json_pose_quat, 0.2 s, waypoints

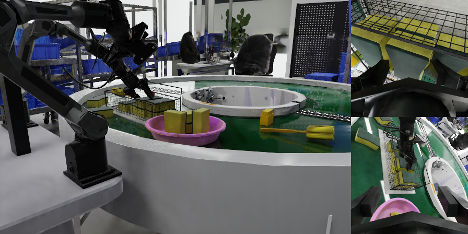R 218 -160 279, 61 66 -44, 71 -21 67, 85. L 436 57 82, 52 -33 -79, 1 93 -38, 68. Camera -315 -960 327, 65 72 -25, 74 -67 0
{"right": {"position": [0.218, -0.160, 0.279], "rotation": [0.004, 0.569, 0.630, 0.529], "gripper": 0.085}, "left": {"position": [0.436, 0.057, 0.082], "rotation": [0.265, -0.049, 0.945, -0.186], "gripper": 0.068}}

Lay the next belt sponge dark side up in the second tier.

{"right": {"position": [0.219, -0.160, 0.279]}, "left": {"position": [0.435, 0.058, 0.106], "rotation": [0.264, -0.049, 0.945, -0.186], "gripper": 0.069}}
